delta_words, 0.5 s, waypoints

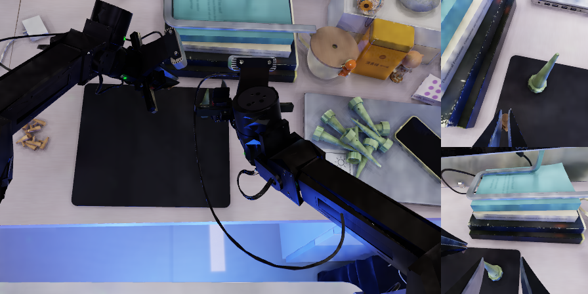R 105 700 410, -15 48 86, 99 8 12, 37. L -8 781 462, 72 66 18, 25 0 -97, 7. Camera 849, 10 92 38, 99 -11 0

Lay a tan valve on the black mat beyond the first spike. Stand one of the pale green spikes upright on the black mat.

R right 70 down 10 tipnear 17 cw 7 tipleft 12 open 1 L right 52 down 30 near 8 tipaway 2 ccw 3 tipright 5 close 7
